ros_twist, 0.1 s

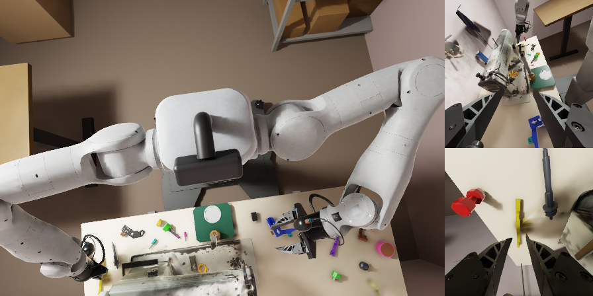R 366 -487 39, 50 -5 -87, 17 99 3, 32. L 281 154 260, 25 -75 -61, -92 1 -40, 59. Camera 113 18 1047, -16 2 -99, 14 99 0

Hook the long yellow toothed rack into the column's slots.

right_twist: {linear: {x: 0.010, y: -0.001, z: -0.015}, angular: {x: 0.00, y: 0.00, z: 0.00}}
right_gripper: {position: 0.032}
left_twist: {linear: {x: 0.000, y: 0.000, z: 0.000}, angular: {x: 0.00, y: 0.00, z: 0.00}}
left_gripper: {position: 0.060}
